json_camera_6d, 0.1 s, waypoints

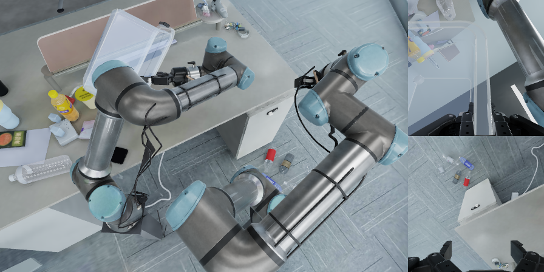R 361 -162 824, 6 -2 100, -100 -4 6, 88. L -229 -213 935, -93 14 -33, 35 39 -85, 23. Camera 1093, 0 -46 -89
{"right": {"position": [0.361, -0.162, 0.824], "rotation": [-0.041, 0.999, 0.027, -0.997, -0.043, 0.058], "gripper": 0.088}, "left": {"position": [-0.229, -0.213, 0.935], "rotation": [-0.008, 0.909, 0.416, 0.355, 0.391, -0.849], "gripper": 0.023}}

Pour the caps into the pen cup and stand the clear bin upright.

{"right": {"position": [0.361, -0.162, 0.824], "rotation": [-0.041, 0.999, 0.027, -0.997, -0.043, 0.058], "gripper": 0.088}, "left": {"position": [-0.210, -0.206, 0.943], "rotation": [-0.045, 0.910, 0.413, 0.383, 0.398, -0.834], "gripper": 0.000}}
